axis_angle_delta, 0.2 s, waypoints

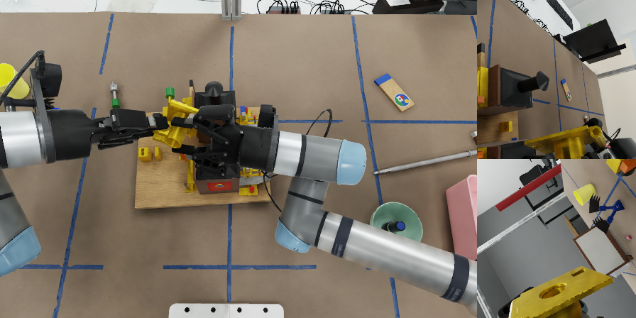R 414 84 303, 17 99 1, -53 10 -84, 53. L 426 119 313, 34 -80 -49, -7 -54 84, 34. Camera 187 -18 796, 35 -1 -94, 0 -100 1

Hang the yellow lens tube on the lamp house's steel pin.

right position: 0.0 -0.1 0.0; rotation: -0.60 0.22 -0.77 0.1; gripper: 5.3
left position: -0.1 0.1 -0.3; rotation: -0.56 0.76 0.32 10.8; gripper: 0.0
